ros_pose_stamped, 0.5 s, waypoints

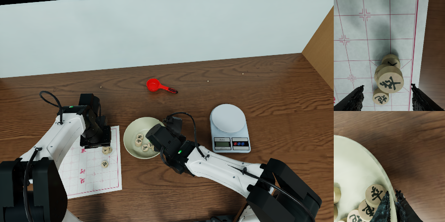R 322 -28 100, 66 9 -74, -14 -96 -24, 8. L 326 220 78, 3 0 -100, 2 -100 0, 39. Camera 23 -15 813, 50 -3 -87, -10 -99 -2
right_pose: {position: {x: 0.3217, y: -0.0282, z: 0.1005}, orientation: {x: -0.927, y: 0.109, z: -0.348, w: 0.087}}
right_gripper: {position: 0.0076}
left_pose: {position: {x: 0.3264, y: 0.2201, z: 0.0778}, orientation: {x: 1.000, y: 0.008, z: 0.015, w: 0.002}}
left_gripper: {position: 0.0387}

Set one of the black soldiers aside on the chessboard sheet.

right_pose: {position: {x: 0.3216, y: -0.0279, z: 0.1004}, orientation: {x: -0.927, y: 0.110, z: -0.348, w: 0.088}}
right_gripper: {position: 0.0000}
left_pose: {position: {x: 0.3262, y: 0.2181, z: 0.0565}, orientation: {x: 1.000, y: 0.005, z: 0.011, w: 0.001}}
left_gripper: {position: 0.0394}
